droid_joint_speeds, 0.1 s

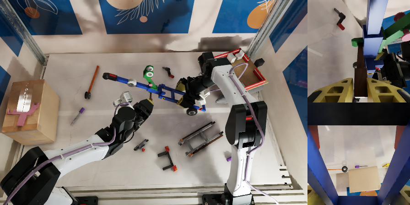R joints 8 127 110 -72 -44 103, 412 -126 124, -8 69 -72, -99 1 12, 64. L joints -44 92 46 29 -10 -72, 357 -1 174, 79 -53 -30, 5 -45 89, 13. Camera -37 -10 905, 48 -1 -88, -2 -100 0

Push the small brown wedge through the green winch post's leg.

[0.00, 0.00, 0.00, 0.00, 0.00, 0.00, 0.75, 0.09, 0.10, 0.08, 0.01, 0.13, 0.03, 1.00]
